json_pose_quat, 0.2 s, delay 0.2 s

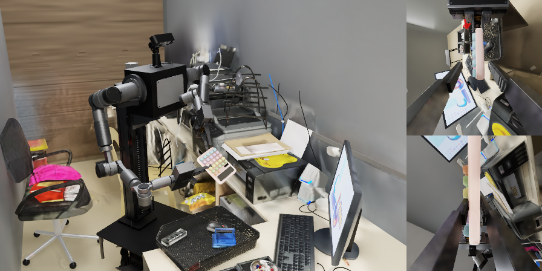R 462 -217 260, 43 90 6, -53 30 -79, 15. L 413 -142 333, 59 -55 -59, -52 29 -80, 44. Camera 1286 -1482 964, -52 78 -34, 83 56 0
{"right": {"position": [0.462, -0.217, 0.260], "rotation": [0.723, -0.587, 0.357, 0.076], "gripper": 0.015}, "left": {"position": [0.413, -0.142, 0.333], "rotation": [0.151, -0.412, 0.790, -0.427], "gripper": 0.044}}

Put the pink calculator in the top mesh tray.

{"right": {"position": [0.463, -0.218, 0.263], "rotation": [0.727, -0.583, 0.355, 0.075], "gripper": 0.000}, "left": {"position": [0.393, -0.121, 0.351], "rotation": [0.151, -0.414, 0.792, -0.422], "gripper": 0.045}}
